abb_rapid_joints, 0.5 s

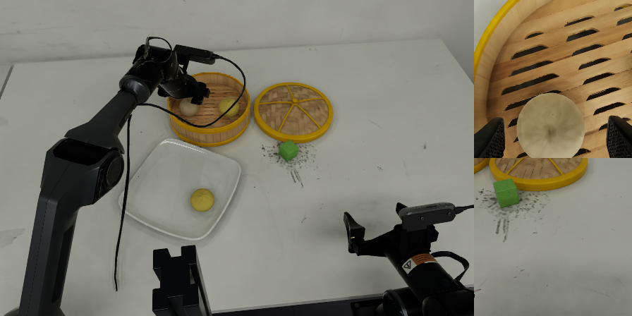R joints 2 1 1 1 26 -2, 167 -286 120, 91 8 -41, 9 -100 0, 100. L joints -25 141 -132 0 56 0, 556 61 85, 45 -19 -87, -39 -92 0, 61. Camera -114 4 721, 59 -6 -81, -10 -99 0
T_ROB_R: MoveAbsJ [2.4,0.6,0.8,1.4,26.4,-1.9], vmax, fine, tool0;
T_ROB_R: g_MoveTo 99.8;
T_ROB_L: MoveAbsJ [-24.7,140.5,-132.3,0.2,56.4,-0.2], vmax, fine, tool0;
T_ROB_L: g_MoveTo 61.1;

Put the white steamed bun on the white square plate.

T_ROB_L: MoveAbsJ [-24.6,143.5,-132.8,0.6,53.7,-0.4], vmax, fine, tool0;
T_ROB_L: g_MoveTo 61.0;
